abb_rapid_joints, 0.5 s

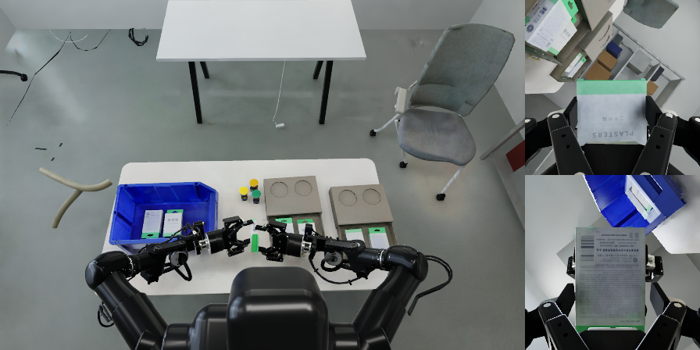R joints 69 -37 -19 96 11 28 24, 328 16 252, 22 97 -13, -62 4 -78, 83. L joints -64 39 16 -92 -15 -29 -19, 360 27 230, 33 -92 -19, 61 6 79, 72. Camera 1 8 1275, 49 -2 -87, -1 -100 1
T_ROB_R: MoveAbsJ [69.3,-36.7,-18.6,96.1,10.5,28.2,23.8], vmax, fine, tool0;
T_ROB_R: g_MoveTo 83.2;
T_ROB_L: MoveAbsJ [-64.2,39.3,16.3,-92.2,-14.5,-29.0,-18.7], vmax, fine, tool0;
T_ROB_L: g_MoveTo 71.9;

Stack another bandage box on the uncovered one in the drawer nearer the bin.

T_ROB_R: MoveAbsJ [69.1,-35.8,-18.4,95.2,10.3,28.6,24.2], vmax, fine, tool0;
T_ROB_R: g_MoveTo 73.8;
T_ROB_L: g_MoveTo 68.5;
